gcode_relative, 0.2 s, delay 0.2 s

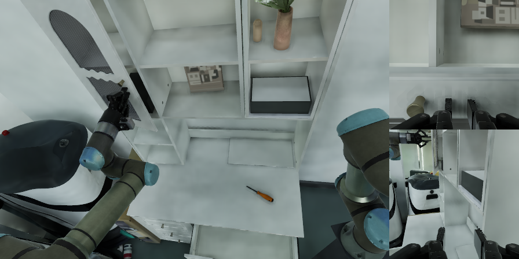R 261 -542 588, 53 81 -27, 84 -55 0, 40. L 603 316 776, 93 -36 0, 0 0 -100, 22. Camera -129 45 1388, 61 5 -79, -16 -97 -18

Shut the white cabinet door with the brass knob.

T1 G91 G1 X0.0 Y0.0 Z0.0 A0.0 B0.0 C0.0 S40.0
T2 G91 G1 X8.2 Y-4.6 Z0.0
